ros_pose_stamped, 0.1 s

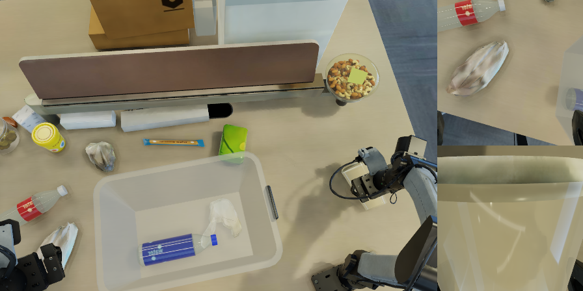R 206 -471 40, 17 -1 -99, 3 -100 1, 85. L 269 358 302, 46 1 -89, 1 -100 -1, 98. Camera 112 30 951, 37 -14 -92, -35 -94 0
right_pose: {position: {x: 0.2056, y: -0.4710, z: 0.0399}, orientation: {x: 0.996, y: 0.018, z: 0.086, w: 0.004}}
right_gripper: {position: 0.0852}
left_pose: {position: {x: 0.2685, y: 0.3577, z: 0.3020}, orientation: {x: -0.972, y: -0.001, z: -0.236, w: 0.007}}
left_gripper: {position: 0.0982}

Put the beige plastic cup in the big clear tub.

right_pose: {position: {x: 0.2076, y: -0.4682, z: 0.0372}, orientation: {x: 0.996, y: 0.017, z: 0.082, w: -0.004}}
right_gripper: {position: 0.0826}
left_pose: {position: {x: 0.2686, y: 0.3576, z: 0.3021}, orientation: {x: -0.972, y: -0.001, z: -0.236, w: 0.007}}
